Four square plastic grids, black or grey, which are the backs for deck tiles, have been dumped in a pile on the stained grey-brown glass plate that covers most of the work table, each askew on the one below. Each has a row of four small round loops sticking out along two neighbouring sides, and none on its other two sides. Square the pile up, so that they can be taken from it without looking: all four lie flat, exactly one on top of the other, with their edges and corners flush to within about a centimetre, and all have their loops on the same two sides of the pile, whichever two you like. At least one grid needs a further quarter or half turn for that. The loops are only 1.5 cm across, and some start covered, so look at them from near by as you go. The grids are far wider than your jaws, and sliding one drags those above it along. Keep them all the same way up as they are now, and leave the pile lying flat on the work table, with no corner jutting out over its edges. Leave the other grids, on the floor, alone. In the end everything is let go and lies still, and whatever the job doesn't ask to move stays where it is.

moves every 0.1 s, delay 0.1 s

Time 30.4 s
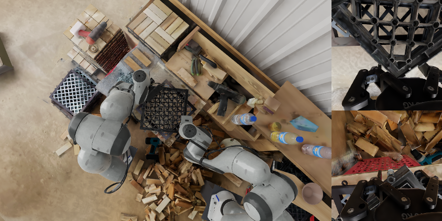C585 R530821247500600500427500432082e597681186 L467820315500600500428500431082e441667245

R516500520500486500500 L487500481499487500500
R515499521500487500500 L488500480500487500500
R514499521500487500500 L490500480500487500500
R512500521500486500500 L491500479500486500500
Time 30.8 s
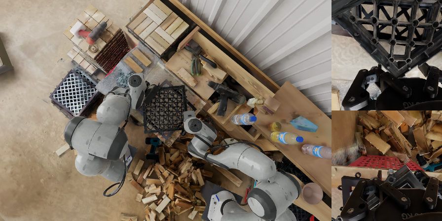C585 R537821254500600499442500418082e601683188 L461820308501600499443500418082e439665241

R512500523501486501500 L491500479500486500500
R511500524501487501500 L493500478500487501500
R510500524500487500500e504509507 L494500477500487500500
R508500524500486500500e502510508 L495500477500487500500
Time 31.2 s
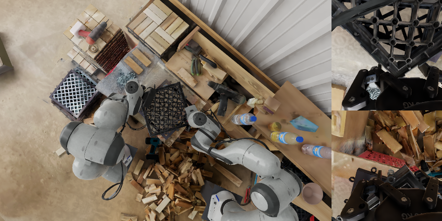C585 R543821262500600500460500408082e605686190 L458820300501600500461500408082e437663237

R506500525500486500500 L495500476500487500500
R506500525500487501500 L497500476500487501500
R506501525500487500500 L499500477500487501500
R504500526500486501500 L499500476500486500500
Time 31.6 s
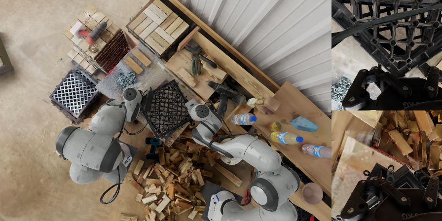C585 R546821271500600499479499402082e607690193 L456820292500600500480500402082e435661232

R502500525500486500500 L500500476500486500500
R501500523500489500500 L501499479500489500500
R500501519500491500500 L503499483500491500500
R498500514501493501500 L502500488500493500500
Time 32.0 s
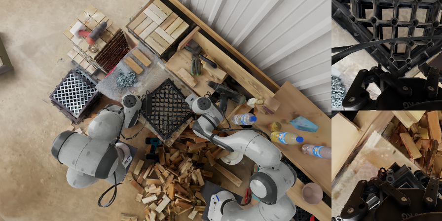C585 R548821280500600499497499400082e608696197 L455820283500600500499500400082e433659229

R498500511501494501500 L502500490500495500500
R498500506 L502500494
R498500503 L502500496
R498500497500504500500 L501500503500504500500
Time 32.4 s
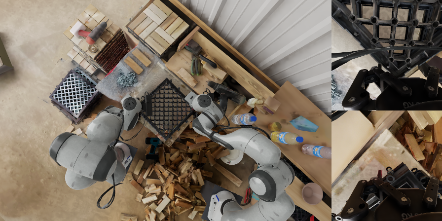C585 R549821283500600499504499400082e608698198 L455820280501600500505500400082e432659227

R498500492500506500500 L501500508500507500500
R495500492500504500500 L503500508500504500500
R496499497 L504501503
R497500501 L504501499
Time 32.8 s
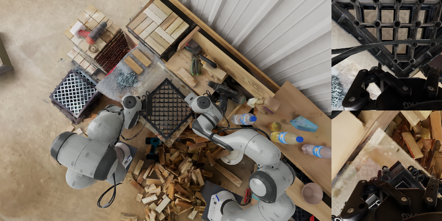C585 R547821281500600499499499400082e608697198 L456820282501600500499500400082e432659228

R497500501 L504500500
R498501500 L503500501
L502500501
R501501500 L499500501
R504501500 L496500501
R504501500 L496500501
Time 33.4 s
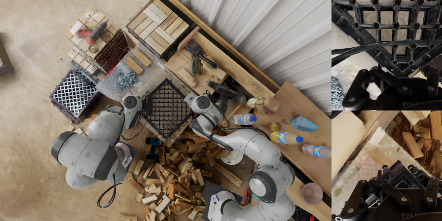C585 R547821281500600499499499400082e608697198 L456820282501600500499500400082e432659228

R506500500 L495500500
R507499500 L495499500
R508499500 L493499500
R505499500 L495499500
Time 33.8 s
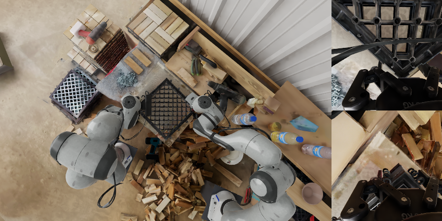C585 R550821281500600499499499400082e609696197 L454820282501600500500500400082e432659228

hold
hold
hold
hold
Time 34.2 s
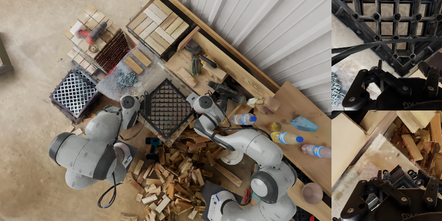C585 R550821281500600499499499400082e609696197 L453820282501600500499500400082e431659227

R499493500500500500507 L501493500500500500506
R498487500500500500507 L502487500500500500506
R500476500500500500505 L499477500500500500505
R502471499 L496471499
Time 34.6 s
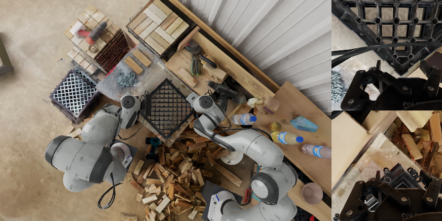C585 R550818282500600500499500400088e609694196 L454816283501600500499500400088e427658223

R506463499 L493463499
R507459498 L493458499
R505459498 L495459499
R502463498 L498463499
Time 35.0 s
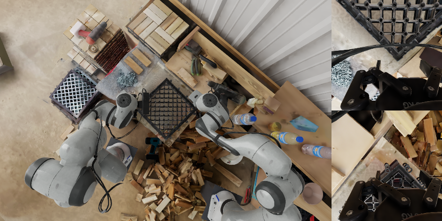C585 R552802282500600500498500400087e610687190 L452801283501600500499500400088e414657206

R499469498 L500468499
R500470499 L499469500
R501472500 L499472500
R501474500e494489490 L499474500
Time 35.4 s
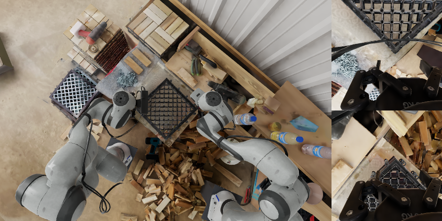C585 R552789281500600500498500400087e610681185 L452787283501600500499500400088e406659193

R500486500e495493494 L500486499
R500495500 L500496499
R499502500 L501502499
R501502501
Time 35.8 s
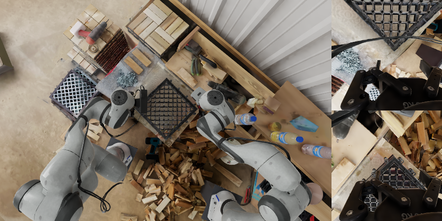C585 R552784281500600499499499400087e608678183 L451782283501600500499500400088e403661188

hold
hold
hold
hold
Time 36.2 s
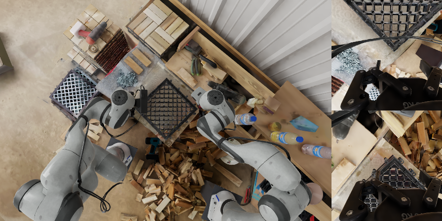C585 R552784281500600499499499400087e608678183 L452782283501600500499500400088e404661189

hold
hold
hold
hold
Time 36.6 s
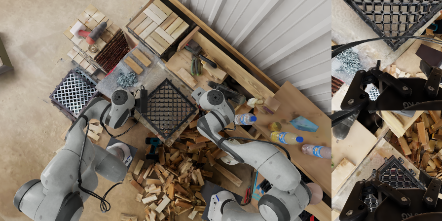C585 R552784281500600499499499400087e609679183 L452782283501600500499500400088e404661189

hold
hold
hold
hold
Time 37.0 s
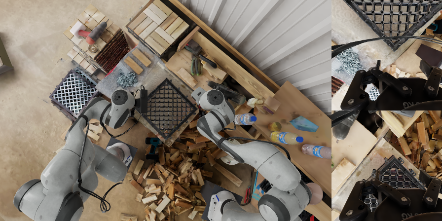C585 R552784281500600499499499400087e609679183 L452782283501600500499500400088e404661189

hold
hold
hold
hold
